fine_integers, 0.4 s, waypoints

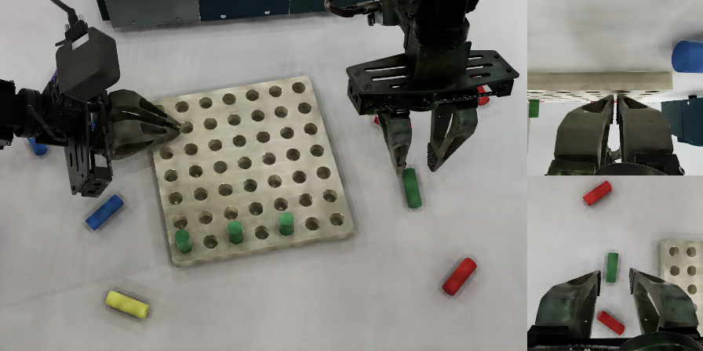R 316 -144 47, -42 1 -91, -20 98 10, 31. L 361 106 27, 17 -82 -55, 98 20 0, 2. Camera -1 5 702, 42 0 -91, 0 -100 0
31615,-14366,4729,2997,-26896,-779,3080,36123,10598,2741,14312,17491,-7676,164

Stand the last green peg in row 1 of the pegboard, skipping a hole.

31703,-14440,4242,2385,-26684,-380,3140,35317,10585,1577,14520,17838,-7711,183
